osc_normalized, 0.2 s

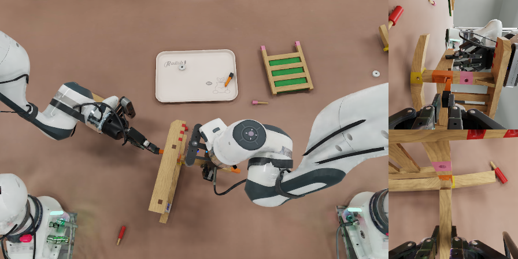R 158 -11 80, 7 25 -96, 97 -24 1, 16. L 207 163 92, -51 -86 -6, -1 -6 100, 12. Camera -82 7 1034, 35 2 -94, -1 -100 -2

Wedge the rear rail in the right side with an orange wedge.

[0.000, 0.000, 0.000, 0.000, 0.000, 0.000, 1.00, 0.000, -0.007, 0.008, 0.000, 0.000, 0.000, 1.00]
